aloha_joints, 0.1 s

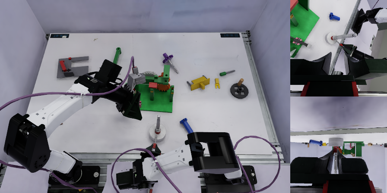R joints 96 114 67 -55 37 -68, 101 -12 51, 60 -11 -79, 20 98 1, 11. L joints -32 82 62 -40 45 7, 201 48 174, -9 -79 -61, -74 -36 57, 41. Camera -155 3 955, 48 2 -88, 0 -100 -2
[-0.551, 1.439, 1.086, -0.703, 0.791, 0.120, 0.49, 1.671, 1.985, 1.161, -0.968, 0.649, -1.190, 0.13]

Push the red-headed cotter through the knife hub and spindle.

[-0.609, 1.437, 1.063, -0.642, 0.758, 0.313, 0.50, 1.671, 1.985, 1.161, -0.968, 0.649, -1.190, 0.00]
